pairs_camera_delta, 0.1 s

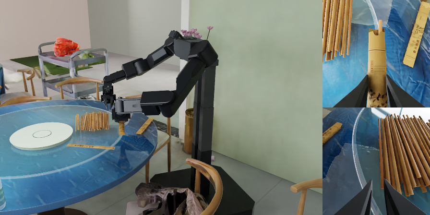R -354 3 2117, 14 82 -56, -99 6 -16, 18. L -232 79 1821, -9 50 86, 99 -5 13, 28. Base. Camera 813, 0 -94 -34

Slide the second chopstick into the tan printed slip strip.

R: position x=+0 y=+5 z=+2 rotation rx=+0.1 ry=+0.1 rz=+0.1 grip=+1 | L: position x=+0 y=+0 z=+0 rotation rx=-0.1 ry=+0.0 rz=+0.0 grip=-6 | base forward=+0 left=+0 turn_left=+0.0
